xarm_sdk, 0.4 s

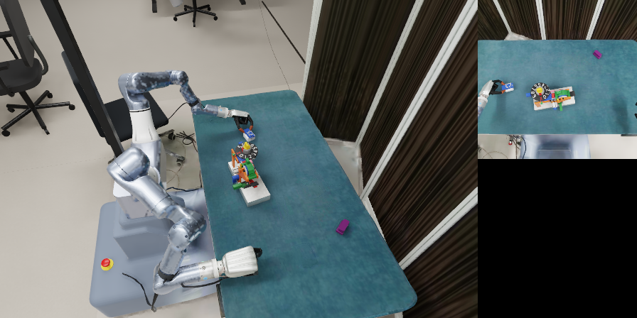R 339 -435 161, 38 54 -75, 89 1 46, 44, tips -24 93 113, -39 129 134, -34 77 77, -48 82 64, -65 80 58. L 489 339 38, 24 -78 -57, 95 30 -1, 33, tips -5 98 117, 12 123 147, 13 82 72, 32 78 72, 49 80 66. Camera 225 -829 1142, 12 65 -75, 98 -19 -1
right.set_servo_cartesian([338.9, -435.1, 160.6, 148.7, -28.6, 107.0])
right.set_gripper_position(357)
right.move_thumb(-23.5, 93.2, 113.2)
right.move_index(-39.4, 129.2, 134.1)
right.move_middle(-34.3, 77.5, 77.2)
right.move_ring(-47.5, 81.6, 64.4)
right.move_little(-65.3, 80.3, 58.2)
left.set_servo_cartesian([488.6, 338.7, 38.0, -179.0, 54.9, 108.4])
left.set_gripper_position(269)
left.move_thumb(-4.8, 97.8, 117.2)
left.move_index(12.0, 122.8, 146.9)
left.move_middle(13.1, 81.6, 71.5)
left.move_ring(32.4, 78.4, 72.2)
left.move_little(49.3, 80.3, 65.6)

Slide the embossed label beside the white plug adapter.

right.set_servo_cartesian([339.1, -435.0, 160.8, 148.6, -28.6, 107.0])
right.set_gripper_position(402)
right.move_thumb(-23.4, 93.4, 112.9)
right.move_index(-39.4, 128.9, 134.1)
right.move_middle(-34.2, 77.5, 77.0)
left.set_servo_cartesian([489.3, 337.6, 37.2, -179.5, 55.2, 107.9])
left.set_gripper_position(220)
left.move_thumb(-4.8, 97.7, 117.3)
left.move_index(12.0, 123.0, 146.9)
